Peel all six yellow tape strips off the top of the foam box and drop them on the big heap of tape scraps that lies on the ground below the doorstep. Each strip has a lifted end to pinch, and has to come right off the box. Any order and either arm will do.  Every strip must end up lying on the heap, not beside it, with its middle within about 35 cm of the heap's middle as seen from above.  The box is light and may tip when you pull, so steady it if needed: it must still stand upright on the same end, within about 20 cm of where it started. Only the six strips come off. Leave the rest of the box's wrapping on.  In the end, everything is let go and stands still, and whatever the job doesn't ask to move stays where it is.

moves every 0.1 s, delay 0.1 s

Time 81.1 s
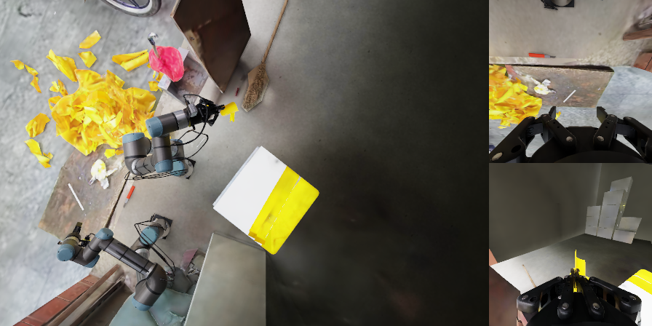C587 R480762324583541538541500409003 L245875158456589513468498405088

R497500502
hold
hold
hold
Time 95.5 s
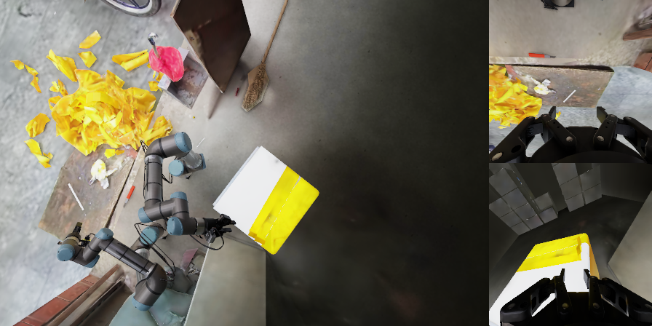C587 R490805182577563486455537418044 L245875158456589513468498405088

R500500493
R500500497
hold
hold
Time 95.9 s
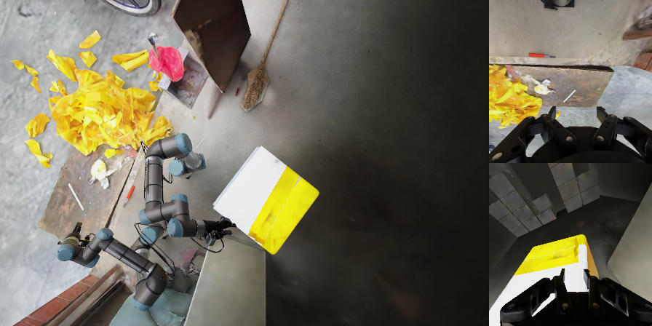C587 R490805180577563486454537419044 L245875158456589513468498405088

hold
R507503497
R515507495
R533516489
R547524485
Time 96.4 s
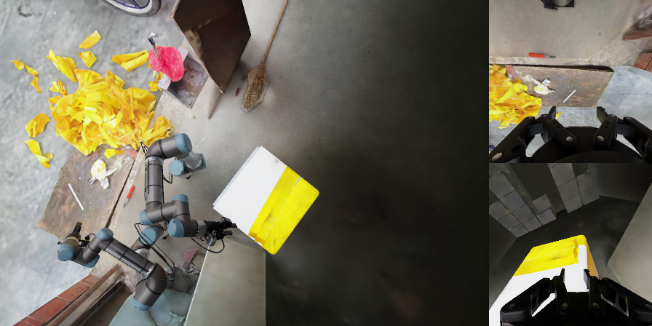C587 R492806179577563485454537419044 L245875158456589513468498405088

R555529483
R558531483
R556532485
R553533487
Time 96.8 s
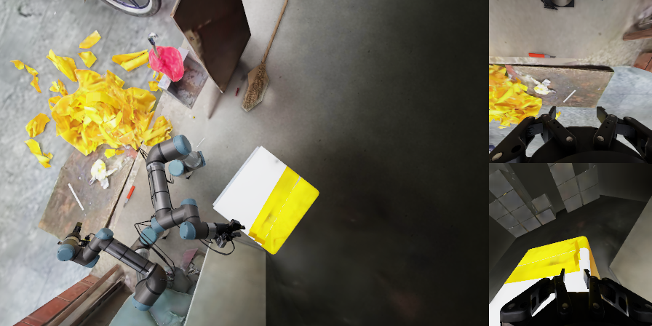C587 R504812175577563485454537419044 L245875158456589513468498405088

R546530489
R539527492
R527520495500500500460
R517513497500500500460
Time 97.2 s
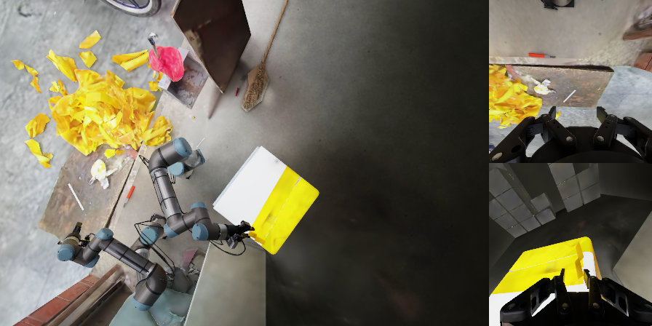C587 R514818172577563485454537419044 L245875158456589513468498405088

R509507499500500500460
R504504499
R502502500500500500469
R501501500500500500483
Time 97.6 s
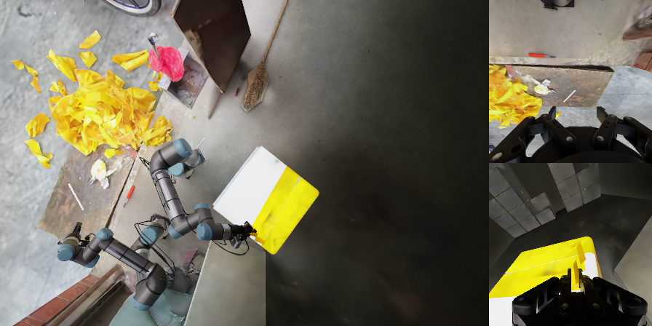C587 R518821172577563485454537419011 L245875158456589513468498405088

R500500500500500500495
R500500500500500500495
R500500500500500500495
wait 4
R502495508499499499495
R504491515498499499495
R510481532495498498495
